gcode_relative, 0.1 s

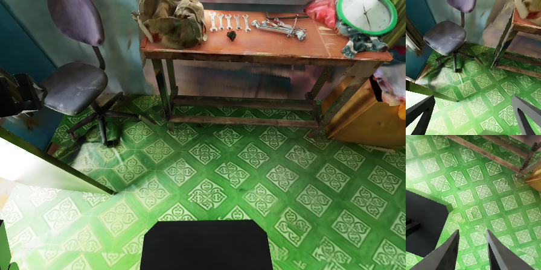R 447 -482 219, 32 13 -94, 38 -92 0, 35. L 491 412 210, 75 16 -65, 21 -98 0, 100. Base. Camera 219 25 501, 50 -2 -87, -2 -100 1

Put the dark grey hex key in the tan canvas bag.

T2 G91 G1 X0.0 Y0.0 Z0.0 A0.0 B0.0 C0.0 S99.3
M100 (base) 4.9 -0.9 0.1
